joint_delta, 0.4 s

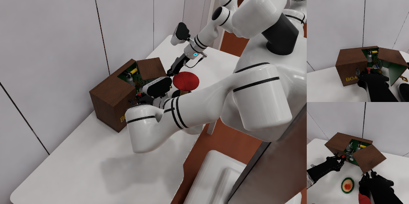R joints 69 79 19 123 33 -71 -80, 343 -93 169, 50 16 -85, 30 -95 0, 14. L joints -50 -95 4 -106 27 78 62, 391 62 136, 82 -30 -49, -35 -94 0, 15. Camera 6 583 849, 34 -56 -76, -85 -53 0

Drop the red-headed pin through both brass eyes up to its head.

L473536473422461532532491
